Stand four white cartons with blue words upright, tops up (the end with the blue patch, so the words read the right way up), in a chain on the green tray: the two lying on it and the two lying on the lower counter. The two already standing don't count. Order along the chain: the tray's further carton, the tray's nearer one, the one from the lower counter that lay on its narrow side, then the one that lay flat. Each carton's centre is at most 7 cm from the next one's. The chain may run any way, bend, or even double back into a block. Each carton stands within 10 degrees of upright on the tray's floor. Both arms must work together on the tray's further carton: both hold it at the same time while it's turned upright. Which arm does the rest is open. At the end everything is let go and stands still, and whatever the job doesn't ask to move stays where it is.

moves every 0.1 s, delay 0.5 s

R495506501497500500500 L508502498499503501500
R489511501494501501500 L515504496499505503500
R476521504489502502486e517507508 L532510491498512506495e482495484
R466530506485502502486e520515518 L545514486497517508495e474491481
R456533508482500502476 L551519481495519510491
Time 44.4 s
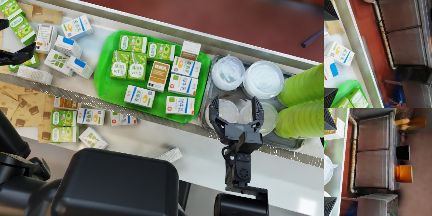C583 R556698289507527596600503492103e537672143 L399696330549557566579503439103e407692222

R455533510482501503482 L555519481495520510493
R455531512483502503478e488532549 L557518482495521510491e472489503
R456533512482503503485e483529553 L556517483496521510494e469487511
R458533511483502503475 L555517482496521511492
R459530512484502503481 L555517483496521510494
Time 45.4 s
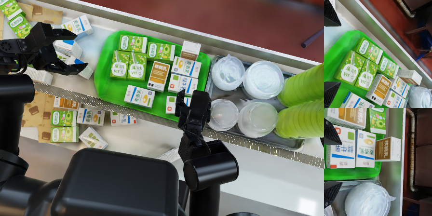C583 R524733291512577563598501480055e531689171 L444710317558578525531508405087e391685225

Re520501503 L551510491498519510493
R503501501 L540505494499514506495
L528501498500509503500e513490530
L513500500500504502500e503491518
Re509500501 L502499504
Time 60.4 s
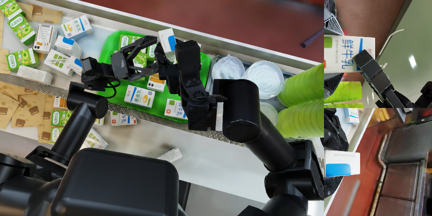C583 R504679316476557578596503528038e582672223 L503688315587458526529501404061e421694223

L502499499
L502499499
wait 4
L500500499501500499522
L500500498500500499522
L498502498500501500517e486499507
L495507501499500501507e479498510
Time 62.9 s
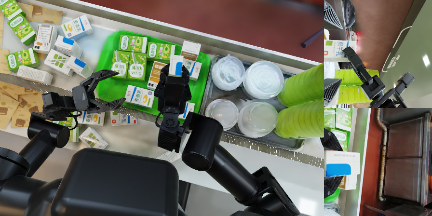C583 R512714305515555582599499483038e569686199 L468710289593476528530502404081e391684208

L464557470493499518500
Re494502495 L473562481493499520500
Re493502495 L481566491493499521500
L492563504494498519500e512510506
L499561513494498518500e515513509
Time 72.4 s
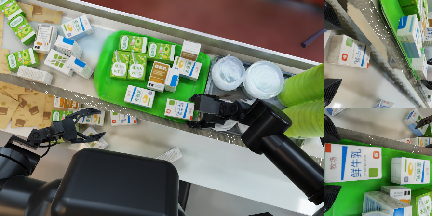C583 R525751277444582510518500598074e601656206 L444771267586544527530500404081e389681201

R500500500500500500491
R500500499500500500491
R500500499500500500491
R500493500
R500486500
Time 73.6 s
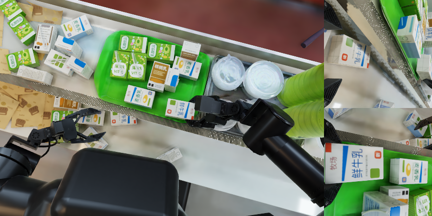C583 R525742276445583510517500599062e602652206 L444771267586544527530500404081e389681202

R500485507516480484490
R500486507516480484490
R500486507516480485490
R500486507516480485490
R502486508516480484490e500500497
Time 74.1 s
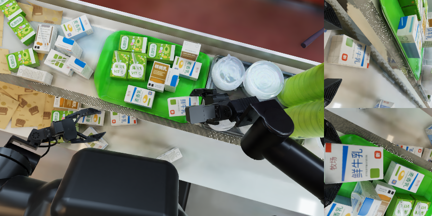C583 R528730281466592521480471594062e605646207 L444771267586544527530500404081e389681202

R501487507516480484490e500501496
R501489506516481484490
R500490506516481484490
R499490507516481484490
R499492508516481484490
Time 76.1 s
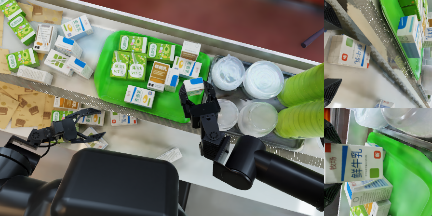C583 R527721297485558580402500481062e604647208 L444771267586544527530500404081e389681202

R499498501
R499498501
R499497501
R499497501
R499497501
R498502503
R497507505
R495519507
R494527509501501500490
R494526507
R495520504
R497512502
R498507501
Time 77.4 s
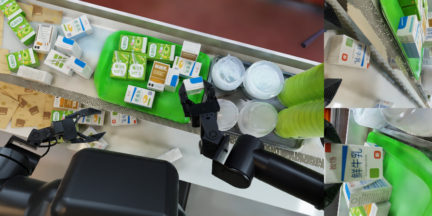C583 R526724299485557581402500481062e603649209 L444771267586544527530500404081e389681202

R499503501
hold
hold
hold
hold
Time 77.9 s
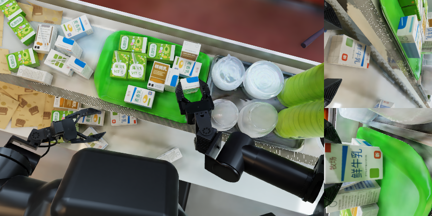C583 R525734301486557581402501482062e600655212 L444771267586544527530500404081e389681202

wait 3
R500499500500500500514
R500499499500500500511
R500498498500500500508
R501498496
R502496492
R503494488
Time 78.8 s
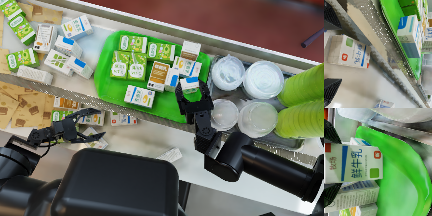C583 R524734301486557581402500482063e600655212 L444771267586544527530500404081e389681202

R504489474498501501500
R505485463497502501500
R500497457488508505500
R496510456480514510500
R491516461478516511500
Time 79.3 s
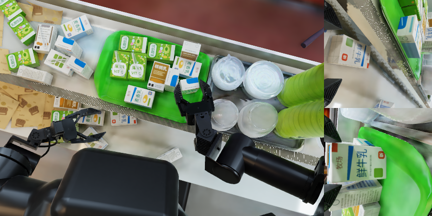C583 R525731300485556582402500482071e601654210 L444771267586544527530500404081e389681202

R492519466478517511500
R489520468479516511494
R491521468479516511494e494512496
R490521467478516511495e494512495
R492521467478517511500
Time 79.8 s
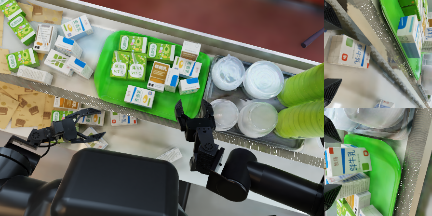C583 R526732280493573568401488502071e603651205 L444771267586544527530500404081e389681202

R492521468479517511500
R493521468478517511500
R493521468478516511500
R494521469479516510500
R494521468478517510500
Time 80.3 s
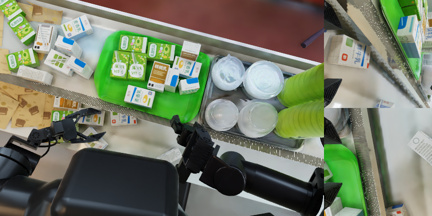C583 R521742264492592537411476539066e600656205 L444771267586544527530500404081e389681202

R493521468478517511500
R494520471479516510500
R495520470479515509500
R495515478485511507500
R498510485491507505500
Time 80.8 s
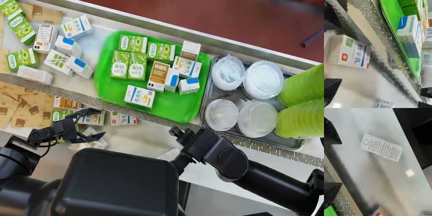C583 R517752248479598503433483572066e599659203 L444771267586544527530500404081e389681202

R498504492495503503500
R500502496
R499500498e498503496
R499500498
R499500497
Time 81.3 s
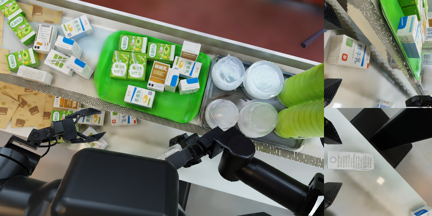C583 R514760236463591482453499588066e598661201 L444771267586544527530500404081e389681202

R500500497
R500500497
R499500498
R500500498
R500500498
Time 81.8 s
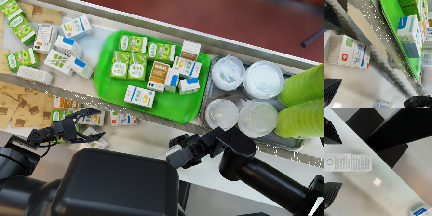C583 R514760236463591480454500589066e597662200 L444771267586544527530500404081e389681202

R500500498
R500500498
R500500498
R500505498
R500511498
R499523498500501500491
R499531497500501500491
R499534496499500500493
R499532497
R500523498
R500514498
R499507499
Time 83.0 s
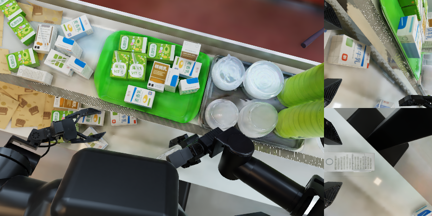C583 R514768236462591481454500589060e595664201 L444771267586544527530500404081e389681202

R498503499
R499501499500500500472
R499500499500500500472
R499500498500500500479
R499500499500500500492
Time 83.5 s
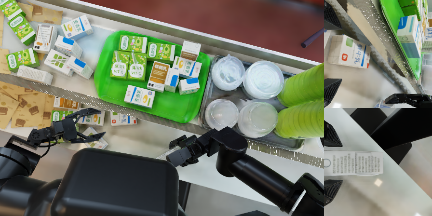C583 R514778235462591480454500589057e591669202 L444771267586544527530500404081e389681202

R499500499500500500492
R499500499500500500492
R501493500503498499490
R502486501505497498490
R504468502509494496490
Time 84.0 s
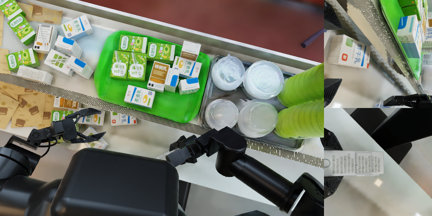C583 R514779235463591480454500589039e592668202 L444771267586544527530500404081e389681202

R505455503512491494490
R504445505515489494490
R506443508516489493490
R506443515517489492490
R506443522518488492490
R506447535519487492490
R508452545519487491490
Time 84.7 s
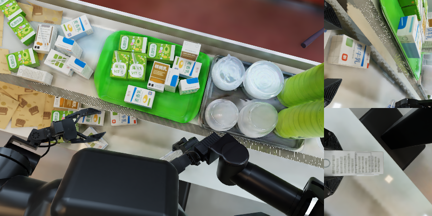C583 R518763237474596494443490582038e597661199 L444771267586544527530500404081e389681202

R506461550522485490490
R505467550525484489490e499501504
R502477538524484488490e498505498
R499483529523484488490
R496490519522484488490
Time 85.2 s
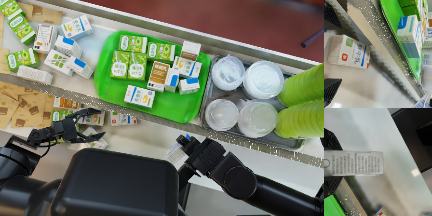C583 R523737251488597521424478562038e603653197 L444771267586544527530500404081e389681202

R496493516523484488490
R497498512522484488490
R498499511522484488490
R499500511521485488490
R499500510520486488490
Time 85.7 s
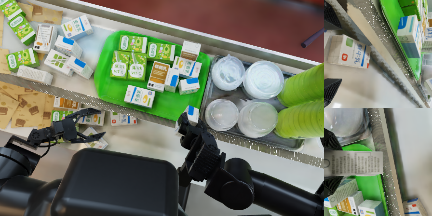C583 R524725272496579561406477525038e603653197 L444771267586544527530500404081e389681202

R500500508515490492490
R499501504509493495490
R499500502504497498490
hold
hold
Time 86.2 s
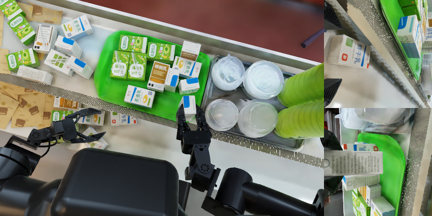C583 R523722280489549587401495490038e602654194 L444771267586544527530500404081e389681202

hold
hold
hold
hold
R500502502 L504503503
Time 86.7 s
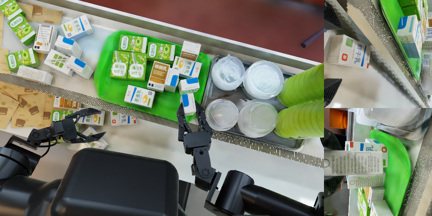C583 R523722281486543589401500484038e602655193 L444771267586544527530500404081e390682202

R500505503 L507507506
R499511505501500500490 L515509508
R499515506 L520510508
R498517506 L524510508
R499517507501500499490 L524512506
R499514506 L523512505
R499512504 L522511505
R499509503 L516508504
R499507503501500500490 L511506502
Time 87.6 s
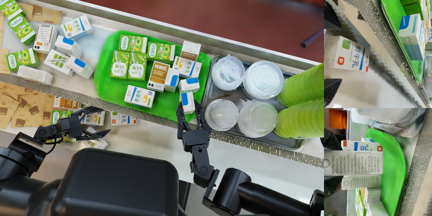C583 R522728283486542590401500485038e600658194 L451775271586544527529501404081e393685206

R500505502 L506504501
R500503501 L504503499
L502502498499500500471
L501501498499500500471
L501501498499500500477
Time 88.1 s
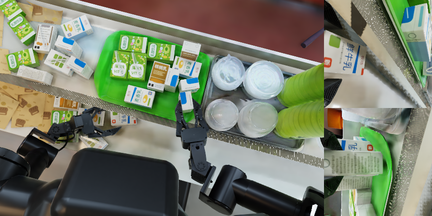C583 R522734284486542590401500485038e597662196 L459779274586544527530500404081e398688209

L500501498499500500485
L501502498499500500485
L501502498500500500485
L500502498e496499501
L500502498e496498500
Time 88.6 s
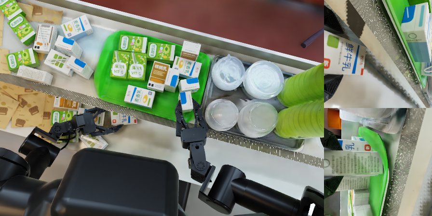C583 R522735285486541590401500485038e597663196 L460779274586544527529500404068e399688210

L500502498
L501502498
L501502498
L500501498
L500501498
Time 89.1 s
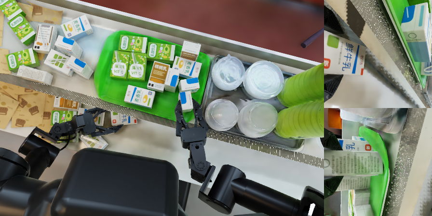C583 R522735285486541590401500485038e597663196 L460779274586543527529501404068e399688211

L501502499
L501502499
R500500500500500500514 L501500495
R500500499500500500512 L502498492
R500499498500500500509 L505493482
R500500496 L506489474
R501496495 L505483464
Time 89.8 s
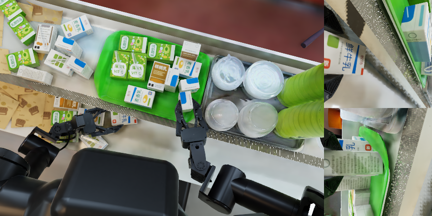C583 R522735285486541590401500485038e597663196 L460779274586543527529501404067e398688209

R501492494 L504480458
R501480492 L504464467499501499490
R501469490499500501500 L505449479499502498490
R494464492497501510500 L506436492501502497490
R488465495494501517500 L506436493500502497490
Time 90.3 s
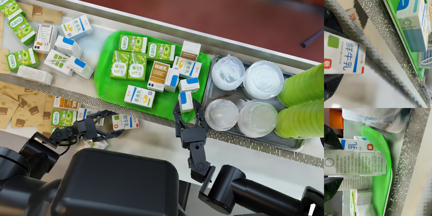C583 R522733285486540591401500485049e598661195 L462776266586544527529500404066e395683201

R483471500493501522507 L507435500500503496490
R482479503493502524507 L508436505500504495490
R482484503493502525509 L511440517501506493490
R482485502492502525506 L514443524501507491490
R482487502492502524507 L517451538501508489490e497519529
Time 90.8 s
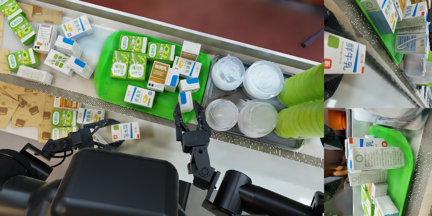C583 R519719281481542589402486486049e601655193 L465752257588542524527499404065e387672186

R480486502492502524505e498504496 L519457547501510488490e504531541
R480486502492502525511e497505496 L520463557502510487490
R480485502492502525509 L522467560503510486490
R481487502492502524507 L521471560503509486490
R480486502492502523500 L521472559502509486490
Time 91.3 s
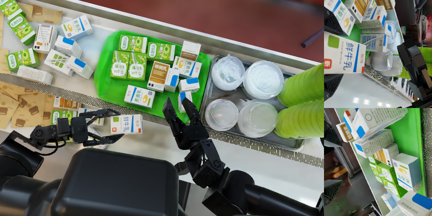C583 R509709283465542584418443494059e603653192 L471725265594530514517493402065e381668189

R485491500494501517500 L516477545502507490490
R490493500497500511500 L512481532502504493490
R496499499498500505500 L506489515501502496490e513507514
R498500499 L504494506e508504504
R498502498 L502496502
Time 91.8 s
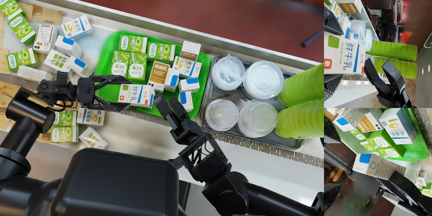C583 R499702285451535580450413508070e602655192 L479712291600507496497490401065e387682212

R499502498 L501497501
R499502498 L501497501
R499502498 L501497501
R499502498 L500497501
R499502498 L500498501
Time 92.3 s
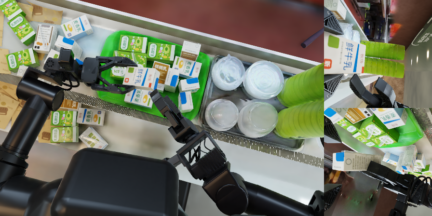C583 R497700285448532579459409509070e601656192 L482708299600502492493492401065e393687224

R499502498
R499502498
R499501498
R499501498
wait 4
R498502505
R496504510499499501500
R493506521497499502490
R490507529497499502490
R489505530500499501484
R489506526501500500489
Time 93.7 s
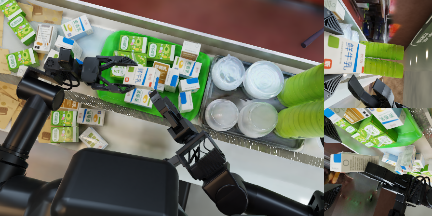C583 R496700285447533579459409510070e600657194 L482707299600501493493492401065e393687224

R493505518500500500493
R495502511
R499500507
R500500505
R501500503501501500477
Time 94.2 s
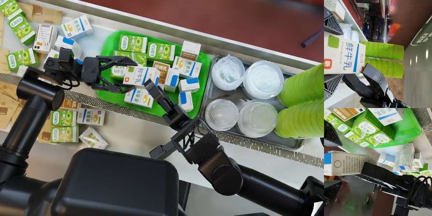C583 R491705295445535576461409514055e597662200 L482707299600501493493492401065e393687224

R501499502501501500477
R501500501500500500482
R501500501500500500492
R501500501500500500492 L499500500500500500517
R501500501500500499492 L499500500500500500518
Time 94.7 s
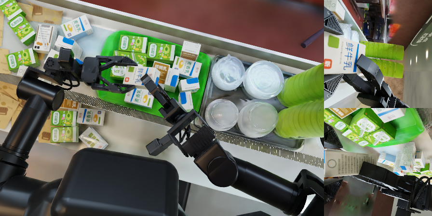C583 R489705298445534576462409514048e595664203 L482707299600501493493492401065e393687224

L498500500500500500514
R500498502 L497501500500500500506
R500497503 L491499501
R500496503 L485497501
R503499500501500497490 L471492502
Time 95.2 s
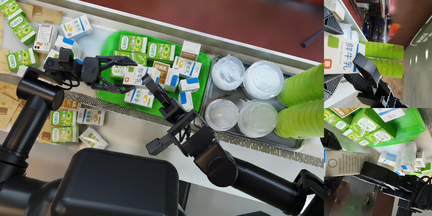C583 R489706297445535576461409514038e595665203 L482707299600501493493493401075e393687224

R505501496500499493490 L460487503
R511506489499498484490 L451487504
R515508484498498477490 L448489502
R516510481497497474490 L449492500
R515510481497496474490 L450494500e483488494
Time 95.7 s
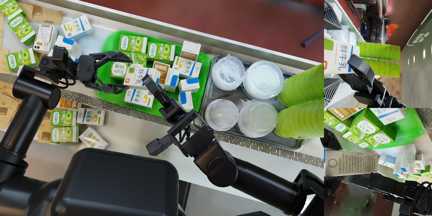C583 R490707297446537576459410515038e595664203 L476703300600499493493493400081e390685224

R515509484498497473490e497504506 L463498500
R513509486498497473490e492510510 L475500500
R507508490497497474490 L488502499
R504507495497497474490 L495504499
R500505501498496474490 L499504499e491492501
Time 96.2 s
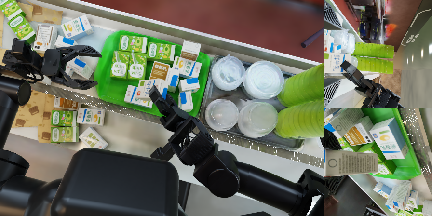C583 R498715288463561570426435518038e596662204 L452695301600499492492494401081e381679222

R499505504498496475490 L499503499e490491501
R497502506499498483490 L499506497
R496501506500499489490 L499505498
R498500504501499494490 L500504498
R498499503e496503500 L500504498
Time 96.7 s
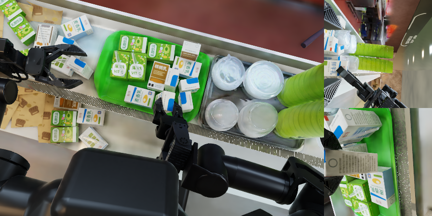C583 R505722281496577564403482516038e590668213 L446693302600499493493494400081e378677222

R500498503 L499504498
R500498503 L499504499
R500498503 L499503499
R500498503 L500503499
R500499502 L500503499
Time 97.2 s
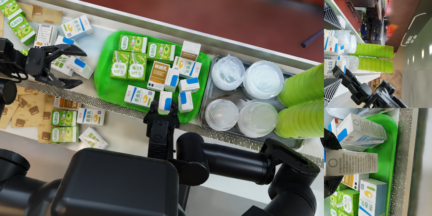C583 R504723282509577563401501513038e581672222 L446694301600500493493494400081e376676222

R500499502 L500503499
R500498503 L500503499
R500498503 L500503499
R500498503 L499503499
R500498503 L499502499
R500498503 L500502499
R500499502
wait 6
R501503502
R502507502
R504515503
R505522503500501500490
R506524502
R505523501
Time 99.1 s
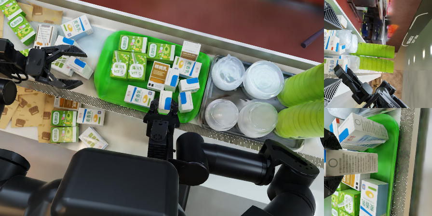C583 R504723283509576564401500513038e581673221 L446695301600501493493493401081e376675222

R504518500
R503514500
R502509499e497505493
R501506498500501500490e497505493
R500504498
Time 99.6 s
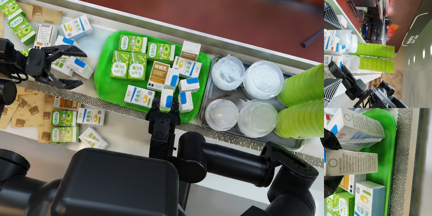C583 R505732285509576565401500514038e581674220 L446695301600501493493493401081e376675222

R500502498
R500501498
R500501498
R500501498
R500501498
